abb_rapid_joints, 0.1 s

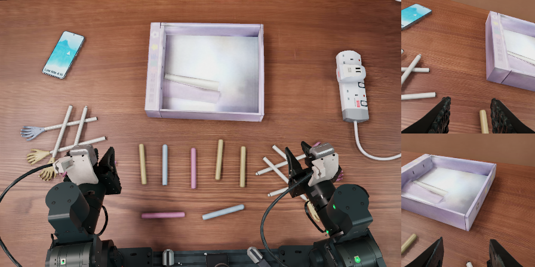R joints 15 13 9 -12 -5 -1, 234 -177 161, 91 31 -29, 32 -95 -1, 34. L joints 5 17 12 -20 9 -8, 236 247 151, 91 -7 -41, 1 -98 21, 31. Camera 40 30 906, 30 0 -95, -2 -100 -1
T_ROB_R: MoveAbsJ [14.6,13.2,8.5,-11.7,-4.5,-0.7], vmax, fine, tool0;
T_ROB_R: g_MoveTo 34.0;
T_ROB_L: MoveAbsJ [4.7,16.8,12.3,-20.0,9.1,-8.2], vmax, fine, tool0;
T_ROB_L: g_MoveTo 31.1;

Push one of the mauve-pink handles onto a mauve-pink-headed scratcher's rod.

T_ROB_R: MoveAbsJ [28.4,30.8,21.7,-18.9,2.8,-22.0], vmax, fine, tool0;
T_ROB_R: g_MoveTo 33.3;
T_ROB_L: MoveAbsJ [14.0,39.5,30.8,-33.1,7.1,3.3], vmax, fine, tool0;
T_ROB_L: g_MoveTo 29.8;
